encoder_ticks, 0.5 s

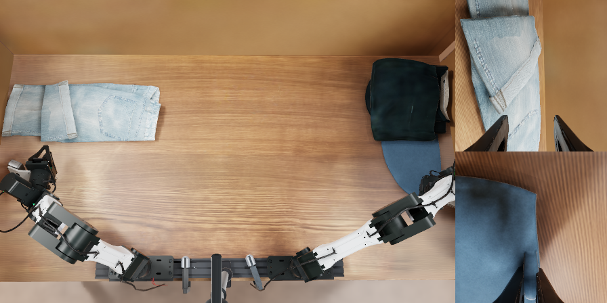R joints -62 141 115 -60 3 42, 229 -681 21, -1 -9 -100, -97 22 -1, 9. L joints 56 109 52 24 48 -60, 353 552 123, 93 6 -37, 37 -5 93, 32. Camera -1 -3 1388, 27 -1 -96, 0 -100 1
1347,3649,3358,1362,2077,2521,9,2685,3286,2644,2320,2591,1368,32

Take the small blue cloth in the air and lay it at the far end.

1310,3582,3278,1374,2079,2489,0,2685,3286,2644,2320,2591,1368,32
